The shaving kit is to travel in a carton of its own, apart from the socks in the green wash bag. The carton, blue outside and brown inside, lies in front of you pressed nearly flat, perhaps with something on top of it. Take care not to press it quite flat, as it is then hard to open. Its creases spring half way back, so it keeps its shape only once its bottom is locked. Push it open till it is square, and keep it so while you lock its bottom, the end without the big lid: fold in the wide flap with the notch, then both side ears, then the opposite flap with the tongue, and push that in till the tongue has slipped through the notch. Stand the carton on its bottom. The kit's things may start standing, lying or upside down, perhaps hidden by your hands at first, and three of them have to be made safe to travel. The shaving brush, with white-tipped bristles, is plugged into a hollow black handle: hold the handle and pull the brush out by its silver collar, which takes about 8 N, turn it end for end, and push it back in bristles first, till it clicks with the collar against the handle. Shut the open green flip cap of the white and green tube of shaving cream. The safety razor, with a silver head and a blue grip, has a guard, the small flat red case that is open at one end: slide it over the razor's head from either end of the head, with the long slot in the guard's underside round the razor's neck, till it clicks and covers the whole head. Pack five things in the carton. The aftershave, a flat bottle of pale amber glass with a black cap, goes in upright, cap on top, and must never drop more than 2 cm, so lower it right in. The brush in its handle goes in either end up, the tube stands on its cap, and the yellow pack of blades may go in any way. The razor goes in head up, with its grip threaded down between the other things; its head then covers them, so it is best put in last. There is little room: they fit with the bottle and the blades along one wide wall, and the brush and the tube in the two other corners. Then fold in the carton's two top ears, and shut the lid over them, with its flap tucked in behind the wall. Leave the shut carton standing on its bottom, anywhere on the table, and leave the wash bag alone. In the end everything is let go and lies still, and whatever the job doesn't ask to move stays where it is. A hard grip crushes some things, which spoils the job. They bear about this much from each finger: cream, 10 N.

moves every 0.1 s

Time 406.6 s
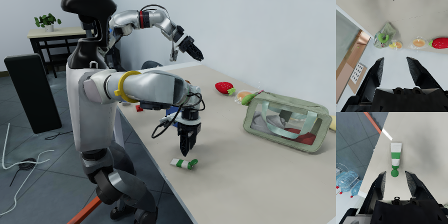C531 R516607367499599486549513586043e496540336 L538557446574564478497536593050e459524457

L523506470497479503500
L512511472495478507500
L505514476494479510500e513504488
L496515481495480512500e510504491
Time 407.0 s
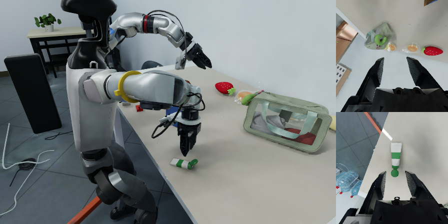C531 R516607367499599486549513586043e496540336 L543564438570571494471536589050e464525452

L491515480495482514500
L484515481496484516500
L481517483496485517500
L477517484497486518500
